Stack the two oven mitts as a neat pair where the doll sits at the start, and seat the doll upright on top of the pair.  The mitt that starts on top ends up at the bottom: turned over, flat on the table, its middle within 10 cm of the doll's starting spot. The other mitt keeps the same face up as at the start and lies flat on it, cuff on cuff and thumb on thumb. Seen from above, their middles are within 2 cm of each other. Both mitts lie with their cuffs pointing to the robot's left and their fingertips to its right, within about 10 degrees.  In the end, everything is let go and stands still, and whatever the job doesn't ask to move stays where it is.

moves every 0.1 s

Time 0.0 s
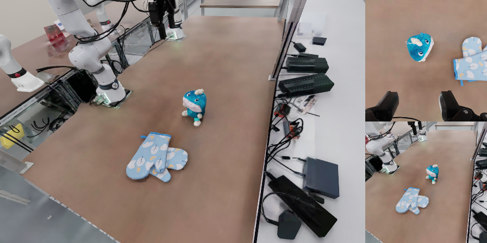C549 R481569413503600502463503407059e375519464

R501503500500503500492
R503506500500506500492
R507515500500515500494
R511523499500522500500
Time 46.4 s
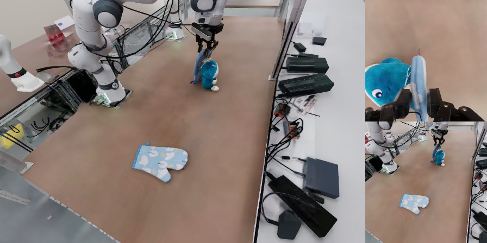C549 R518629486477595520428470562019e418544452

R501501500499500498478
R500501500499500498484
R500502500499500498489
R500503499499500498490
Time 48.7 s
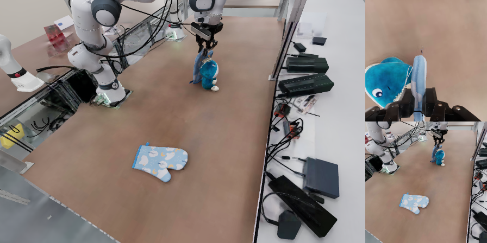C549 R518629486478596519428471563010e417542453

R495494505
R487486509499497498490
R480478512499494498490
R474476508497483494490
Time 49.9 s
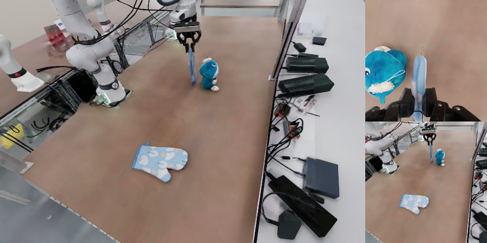C549 R499620480502600508400502504010e381521473

R459494456495469481490
R460494451498465478490
R467497444500464477490
R476500443502463477490
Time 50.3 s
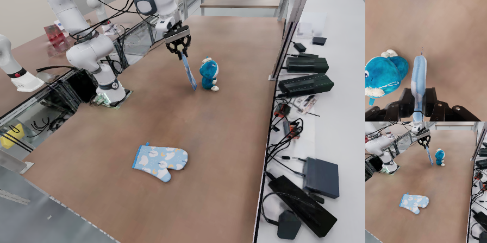C549 R489620462521597512406523476010e365519485

R494506444505464478490
R510512446507464480490
R527517445510465482490
R541521444512465483490
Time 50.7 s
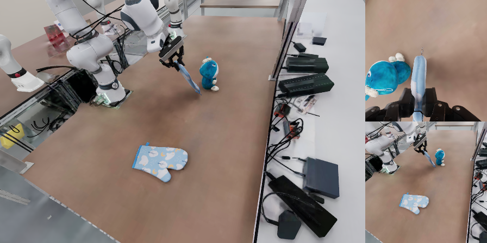C549 R486623441535590526423543453010e365519477

R552524442514465483490
R558524441516465483490
R558527443518466483490
R556530445519468483490
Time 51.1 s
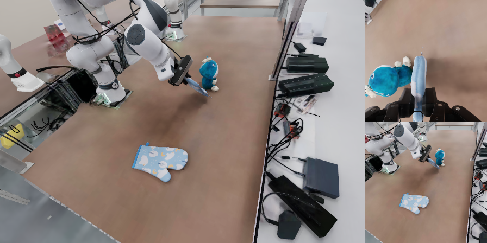C549 R495631421539580546446560441010e382523455

R550537454521472483490
R544543463523475483490
R537550473524478483490
R532554479525480484490
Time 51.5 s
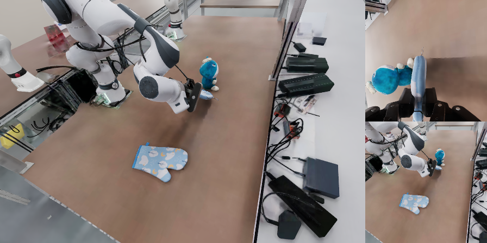C549 R502644408538563567466577446010e398539431

R527549486522484486490
R524541492518487488490
R521526500511490491490
R517515505506493494490
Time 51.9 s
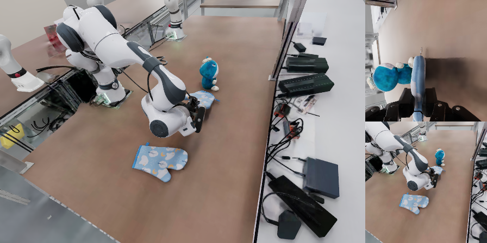C549 R505657404537549579476587457010e405556417

R515508509502494496490
R514504510501495497490
R513503510500495497490
R512504509500495497490
